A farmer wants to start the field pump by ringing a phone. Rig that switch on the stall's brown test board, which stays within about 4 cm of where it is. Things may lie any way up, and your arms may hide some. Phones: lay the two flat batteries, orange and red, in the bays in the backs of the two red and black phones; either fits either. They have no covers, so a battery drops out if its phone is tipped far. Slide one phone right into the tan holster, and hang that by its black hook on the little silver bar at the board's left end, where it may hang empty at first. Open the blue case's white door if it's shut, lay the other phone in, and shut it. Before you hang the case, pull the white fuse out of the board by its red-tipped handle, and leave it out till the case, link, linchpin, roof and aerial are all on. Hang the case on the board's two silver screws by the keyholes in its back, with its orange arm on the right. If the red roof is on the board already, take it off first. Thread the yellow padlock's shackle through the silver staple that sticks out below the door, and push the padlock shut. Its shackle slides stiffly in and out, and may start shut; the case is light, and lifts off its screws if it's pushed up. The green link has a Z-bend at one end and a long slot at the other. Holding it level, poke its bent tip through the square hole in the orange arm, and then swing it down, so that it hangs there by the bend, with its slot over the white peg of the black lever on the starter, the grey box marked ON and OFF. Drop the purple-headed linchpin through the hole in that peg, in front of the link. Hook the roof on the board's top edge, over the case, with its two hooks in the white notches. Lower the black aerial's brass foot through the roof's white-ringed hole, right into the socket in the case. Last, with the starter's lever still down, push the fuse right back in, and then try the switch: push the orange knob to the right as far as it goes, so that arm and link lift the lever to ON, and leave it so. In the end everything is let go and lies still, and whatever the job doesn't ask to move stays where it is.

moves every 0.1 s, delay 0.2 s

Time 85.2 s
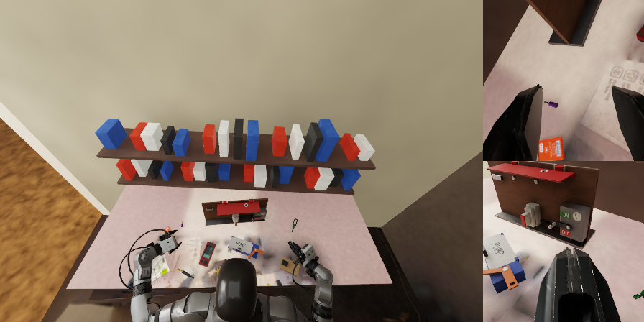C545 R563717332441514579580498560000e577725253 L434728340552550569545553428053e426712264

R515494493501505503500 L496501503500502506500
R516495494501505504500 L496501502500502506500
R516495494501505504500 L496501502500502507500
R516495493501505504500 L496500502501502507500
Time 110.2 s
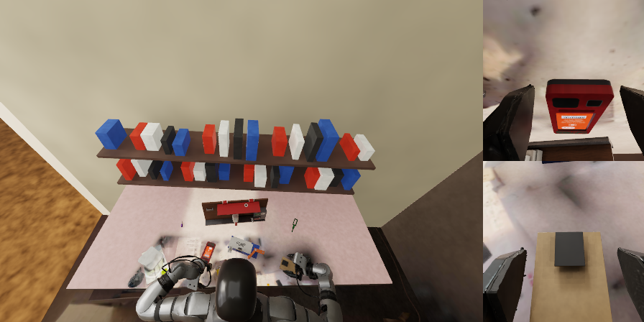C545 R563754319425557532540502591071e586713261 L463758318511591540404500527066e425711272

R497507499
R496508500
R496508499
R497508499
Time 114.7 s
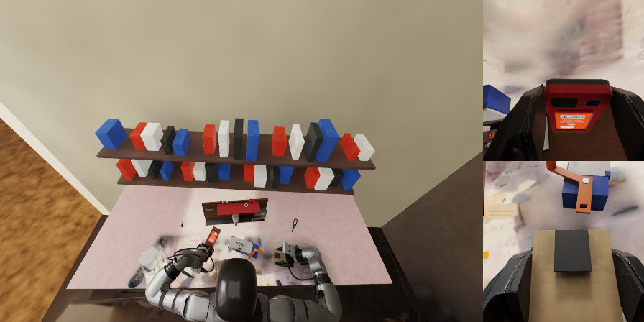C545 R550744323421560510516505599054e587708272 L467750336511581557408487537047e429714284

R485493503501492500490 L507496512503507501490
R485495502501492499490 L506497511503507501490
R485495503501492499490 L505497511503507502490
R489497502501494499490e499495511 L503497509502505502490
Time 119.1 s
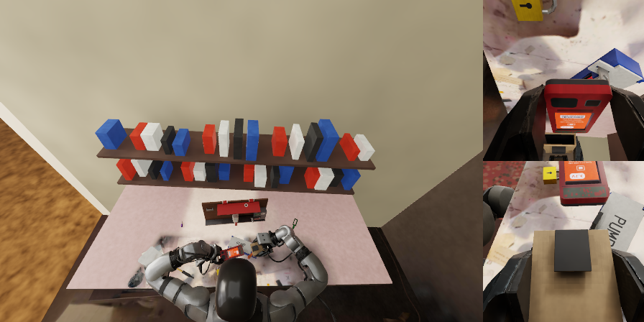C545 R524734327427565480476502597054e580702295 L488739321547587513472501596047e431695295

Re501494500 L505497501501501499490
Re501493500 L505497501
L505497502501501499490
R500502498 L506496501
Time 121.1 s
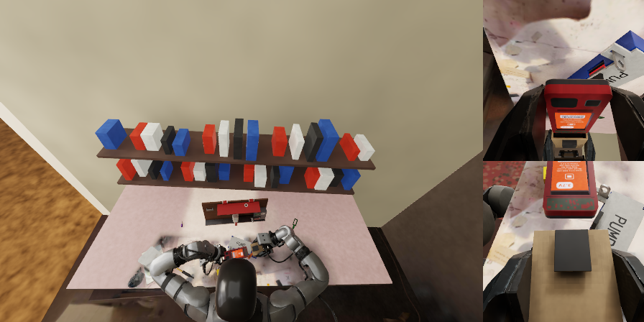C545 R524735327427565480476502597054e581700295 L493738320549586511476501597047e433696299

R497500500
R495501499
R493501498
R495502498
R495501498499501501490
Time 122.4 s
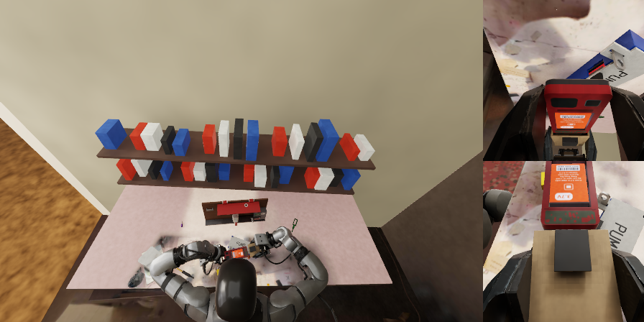C545 R520735326426565482477502597054e580700296 L493737320549586511476501597047e433696299

hold
hold
R498501499
R497501499
R495501498
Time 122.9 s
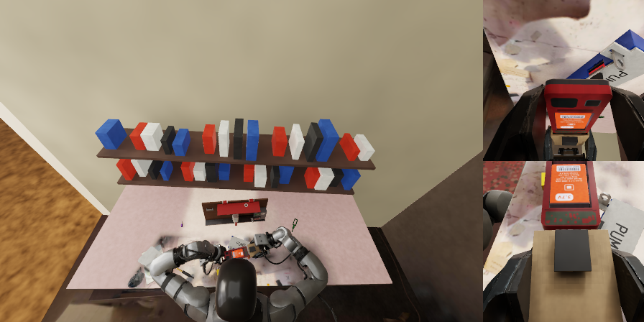C545 R520735326426565481477502597054e580701296 L493737320549586511476501597047e433696299

R495501498
R495501498
R495500499
R494500499
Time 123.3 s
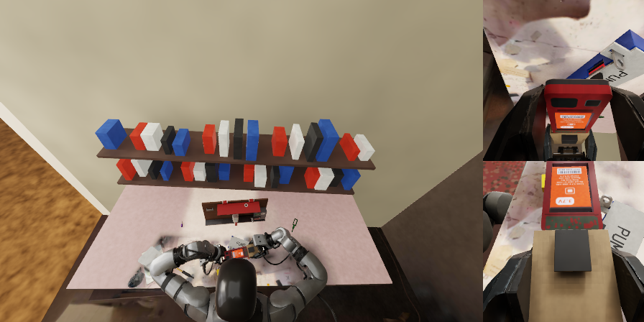C545 R519736326426565481477503597054e580701296 L493737320549586511476501597047e433696299

R494500499
R497499499
hold
hold
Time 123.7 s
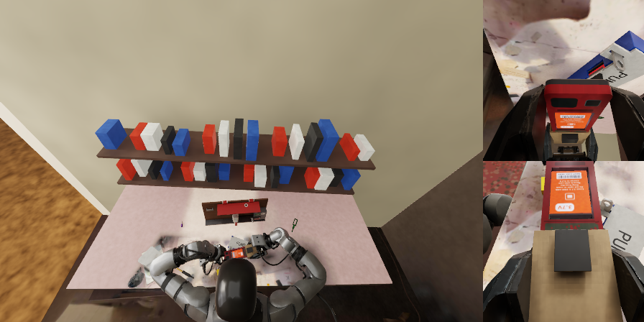C545 R517736325426565481477503597054e579701297 L492738320549586511476501597047e433696299

hold
hold
R491500498
R482502496
R476503493500501499490
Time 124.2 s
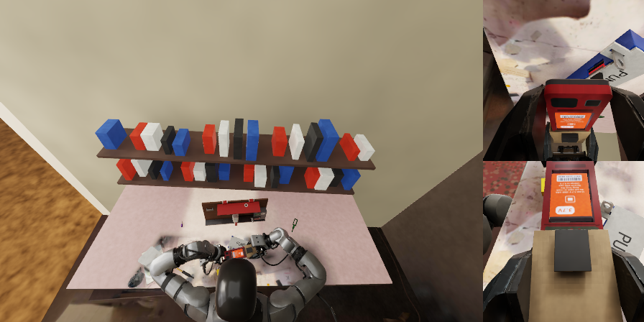C545 R516736325426565481477502597054e579702298 L493737320550586511477501597047e433696299

R475503492
R484502494
R486503495
R486502496
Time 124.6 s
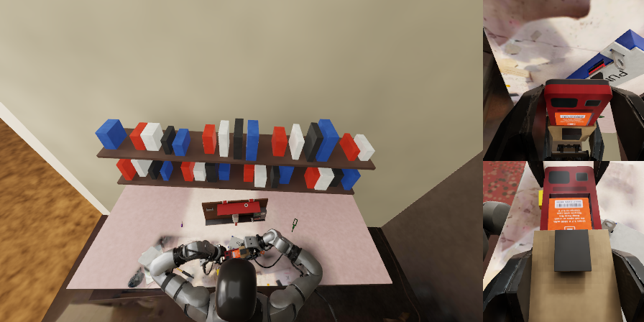C545 R508736323426565482478502597054e576702301 L493737320550586511477501597047e433696299

R484502495
R490502497
R492501497
R492501498
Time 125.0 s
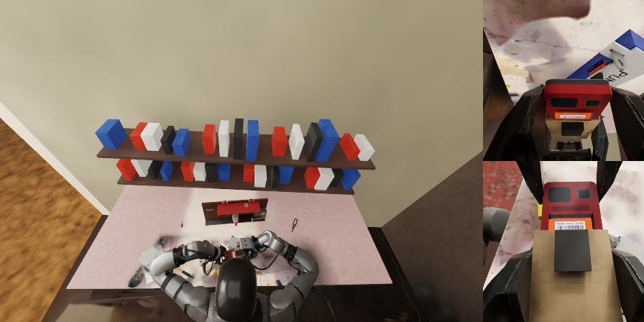C545 R503737322426565482478503598054e574703303 L493737320549586511477501597047e433696299

R492501497
R493501497
R493501498
R493501498
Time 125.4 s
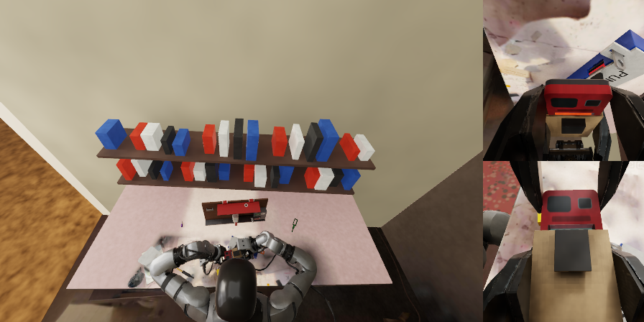C545 R501737322427565482479503598054e572704304 L493737320549586511477501597047e433696299

R493501497
R494501498
R496500498
R498500499
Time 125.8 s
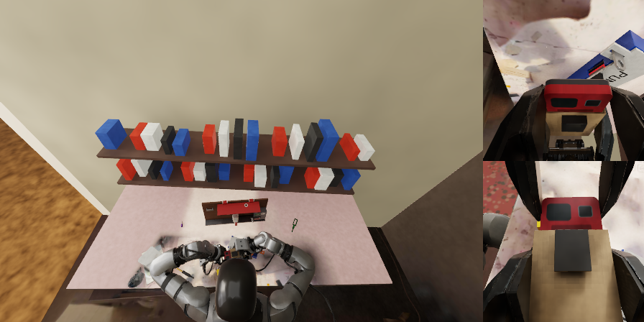C545 R499737321427565482479503598054e571704305 L493737320549586511477501597047e433696299

hold
hold
L500500500500500500525
L500500500500500500525
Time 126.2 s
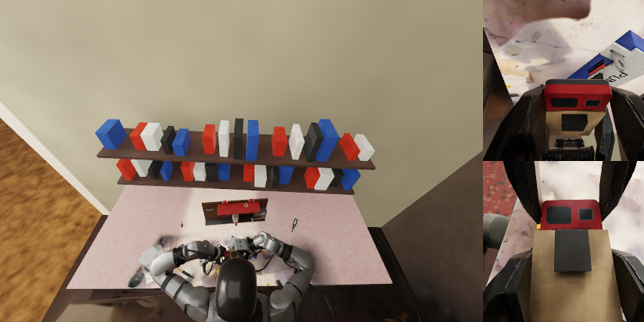C545 R499737321427565482479503598054e571704305 L493737320549586511477501597047e433696299

L499501499499500501517
hold
L499502499
L499502498
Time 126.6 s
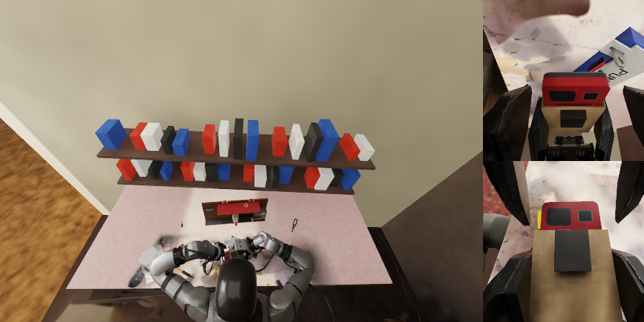C545 R499738321427566482478503598054e571704305 L493737320550586511477501597071e433696299

L499502499
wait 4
L496500499
L493499498
L492498497
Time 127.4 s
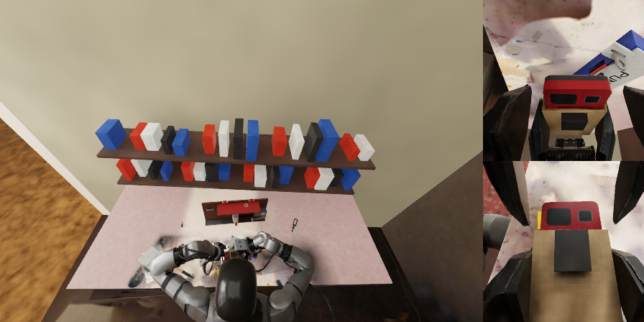C545 R498737321427565482478503598054e571704305 L492738320549587510476502597071e432696298

L494496498
L495496498
L495497498
L497498498
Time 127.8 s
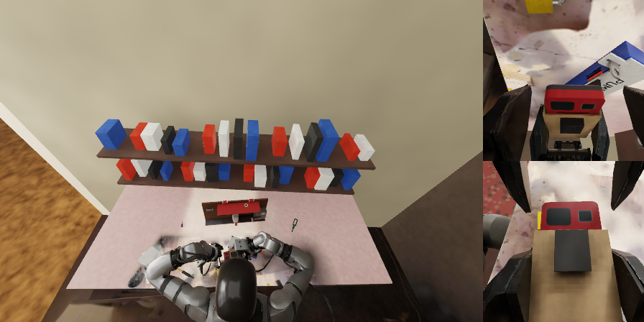C545 R498737321427565482478503598054e571704305 L489737319548587510475502597071e431695295

L497498499
L498497499
L496498499
L497498498
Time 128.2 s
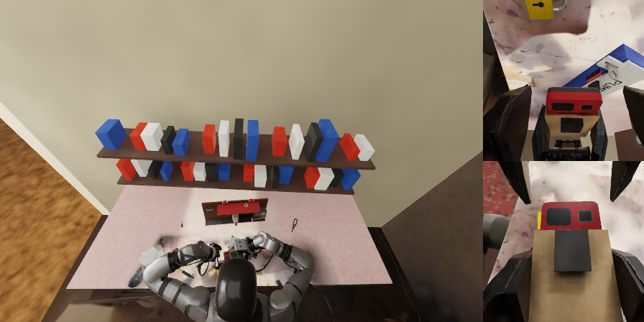C545 R498737321427565482478503598054e571704305 L487737319549587510476502597071e429694292

L497498499
L498497499
L497498499
L496498498
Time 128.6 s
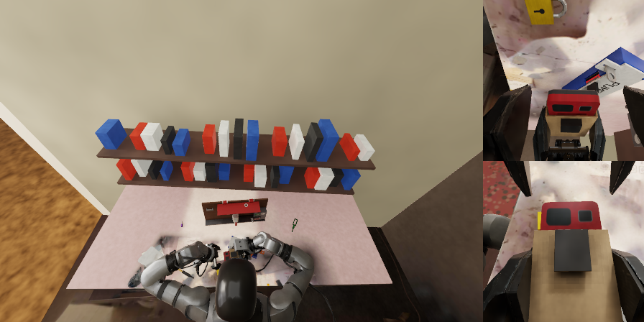C545 R498737321427565482478503598054e571704305 L486737318549587510476502597071e429693290

L497498498
L497498499
L497498499
L498498499
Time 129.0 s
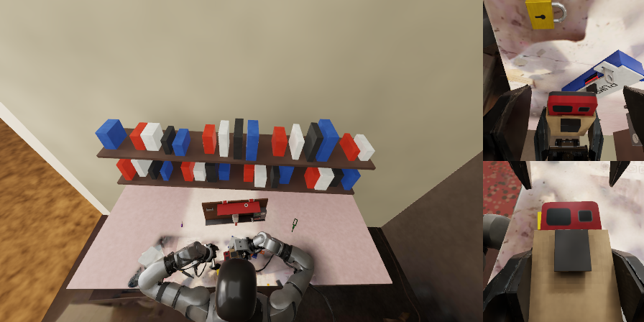C545 R498737321427565482478503598054e571704305 L484736318549587510475502597071e428692288

hold
hold
hold
hold
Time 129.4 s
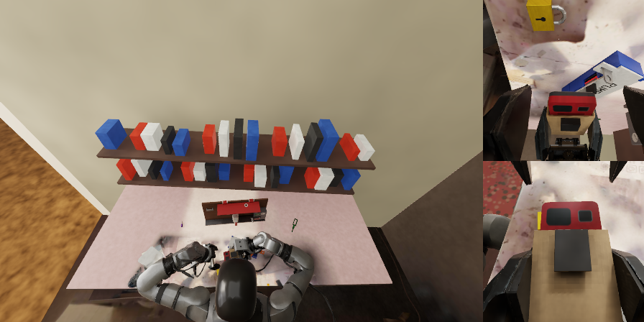C545 R498737321427565482478503598054e571704305 L483736318549586510476502597071e428691286

hold
hold
R501497501494503504490 L502501497494496496500
R502493502488506507490 L504501495488492493500
R503491504484509510490 L506501494483488490500
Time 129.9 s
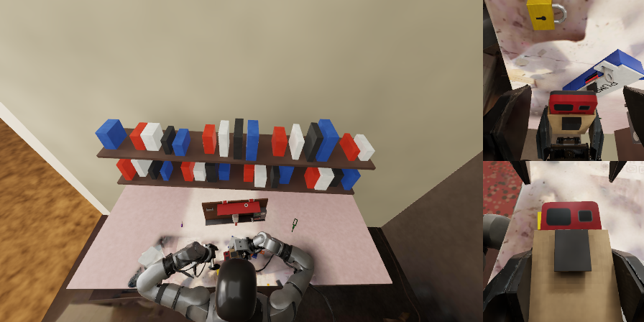C545 R498737321426565482479503598054e571705305 L483736317549586510476502597071e428691286

R504490505483510511490 L507501493482488490500
R503490506483510511490 L507502492481488490500
R503490506483510511490 L507501491481488490500
R502490507483510511490 L507501492481488491500
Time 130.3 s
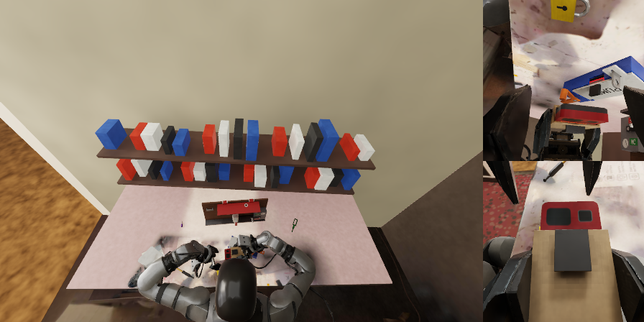C545 R499735323416551480489519598054e573708303 L485736315558581501464525590071e428692287

R501491506483509512490 L507500492481489491500
R500490506482508512490 L507500492481489490500
R499490505482508513490 L506500492481488490500
R500490505482507513490 L507499494481487491500
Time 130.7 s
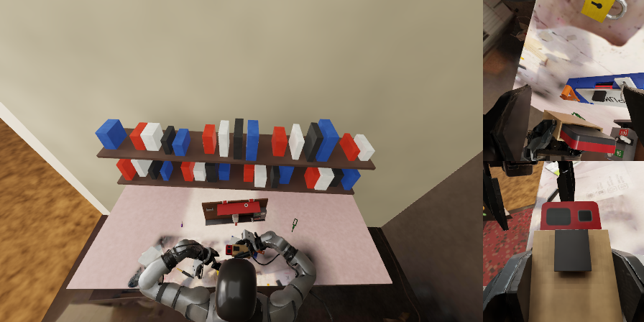C545 R500732325409538482496534594054e574710301 L487736313565576493457544579071e428694288

R500490505482507513490 L507497495481487491500
R500489505482506514490 L506497495481487491500
R500489505482506514490 L506497494480488491500
R500489506482506515490 L505496496481488491500
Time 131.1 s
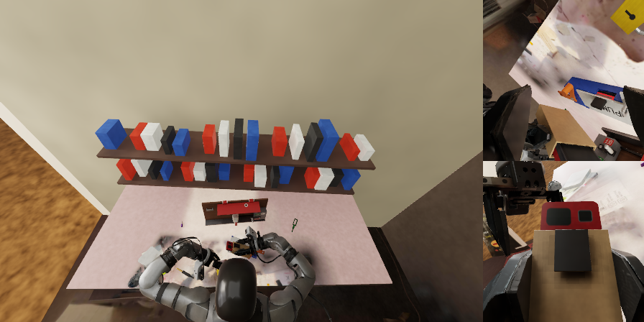C545 R500729327403518486497553585054e573714299 L489736311574566488451566557071e428695288

R501488506483505515490 L505495496481487492500
R502488507483505515490 L505496495480487492500
R502488507483505515490 L505495496480487492500
R503488508483505516490 L504495498481487492500
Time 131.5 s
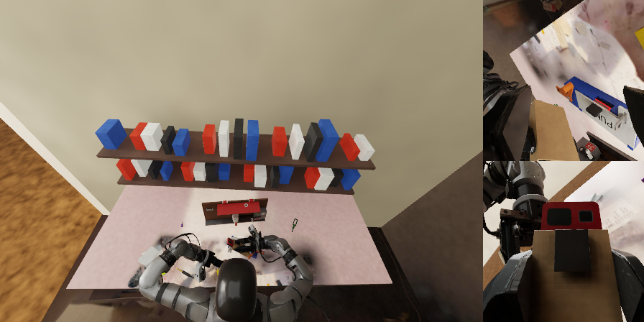C545 R500727329400501491494566575054e572718298 L490736310580558486450578537071e427695287

R504488508484505516490 L503495499481487492500
R504492505489503511490 L502496499487491494500
R504492504489502511490 L502496499487492494500
R503492504489502512490 L502496499487492495500
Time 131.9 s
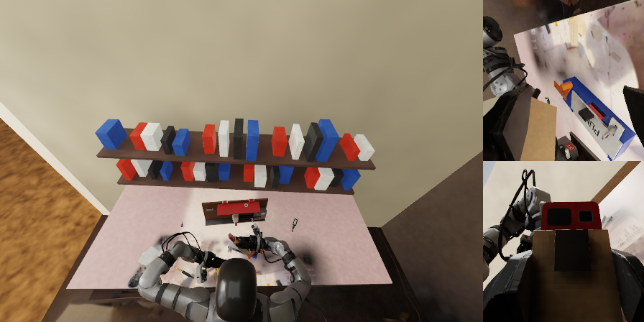C545 R500724333401483499486576564054e570721296 L491735309586550486451587512071e427696286

R503493504489502511490e493513494 L502496499487492495500
R502495502493501507490e495510495 L503495499485491494500
R502497499497500503490 L502495500483489493500
R501500498 L502495500480488492500
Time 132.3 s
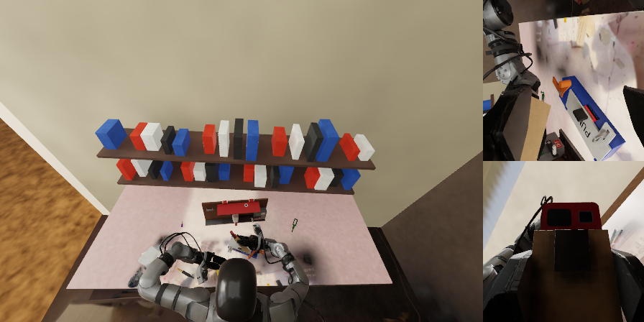C545 R501721335404471505479580557054e569724295 L491735309589545488454589496071e427696286

R500501496 L502495500480488492500
R500501496 L503495500480488492500
R499501496 L503495500480488492500
R499500496 L503495501479488492500
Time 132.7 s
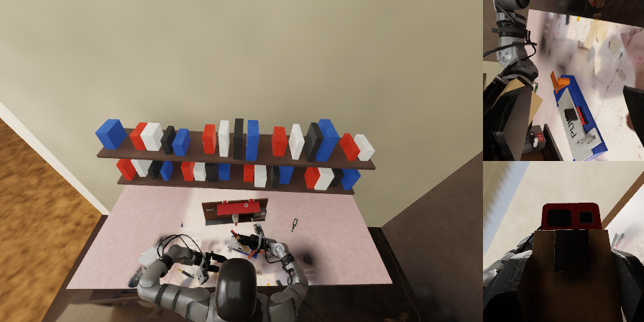C545 R502721335405470506479580556054e568725295 L491734309593536492463587468071e427697285

R499500497 L503495501479488491500
R500500498 L503495502479489490500e499507496
Re496505498 L503496502480489490500e499508496
Re496505498 L504493505482490489500
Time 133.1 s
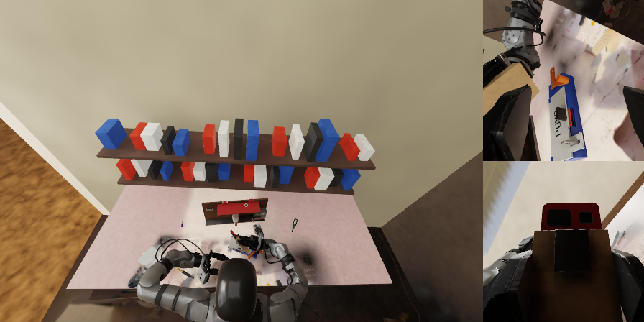C545 R502721335405470505478580556054e568725294 L492734309596529496474580446071e426697284

L505491506483490489500
L506493504481491488500
L506495503479491488500
L506495503480491488500
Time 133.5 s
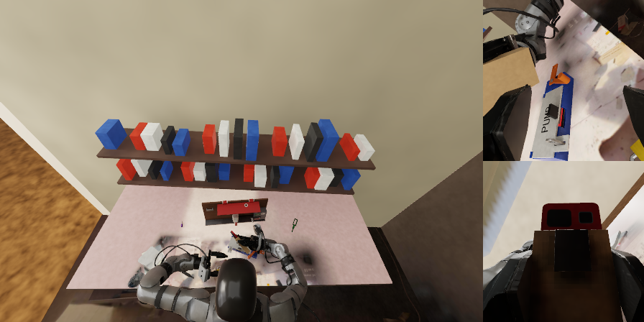C545 R502721334405469505477580555054e568726294 L493733311598518503490565425071e426700283

L506495503481491488500
L505496501486494491500
L505496501488495491500
L505497502487495491500
